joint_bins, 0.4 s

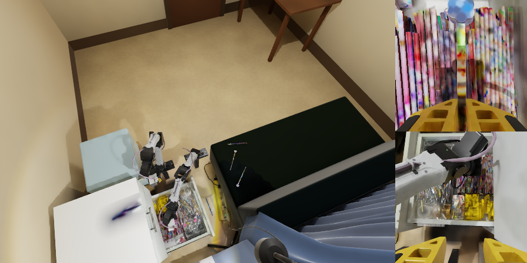R joints -26 63 95 -90 -15 -22, 199 -210 526, 57 1 -82, 1 -100 -1, 31. L joints -43 148 115 -29 2 -38, 439 -246 162, 34 -35 -87, -14 -94 32, 5. Camera 609 -64 1914, -43 17 -89, 36 93 0

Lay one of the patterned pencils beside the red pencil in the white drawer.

128 128 128 128 128 128 84 126 144 138 135 125 124 0
